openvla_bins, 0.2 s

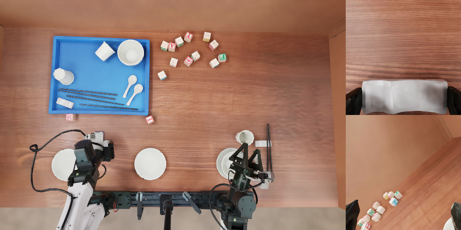R 285 127 739, 35 -93 8, 71 31 63, 91. L -309 131 910, -3 -35 94, 100 -1 3, 74. Camera 940, 3 -8 -100

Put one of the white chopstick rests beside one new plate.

128 128 128 128 128 128 255 128 128 128 128 128 128 92
